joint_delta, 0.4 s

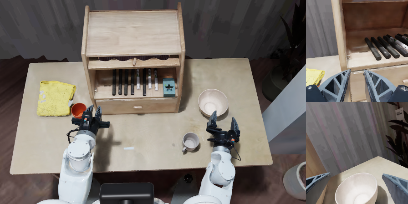R joints -114 -87 113 -115 32 10 5, 437 -385 173, 98 -20 -7, -21 -92 -34, 82. L joints 104 -83 -84 -130 -5 46 2, 469 157 211, 93 -12 -35, -13 -99 -3, 21. Camera -39 -46 1272, 45 -3 -89, -2 -100 2

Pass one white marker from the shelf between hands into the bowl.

L282462666627309638762499
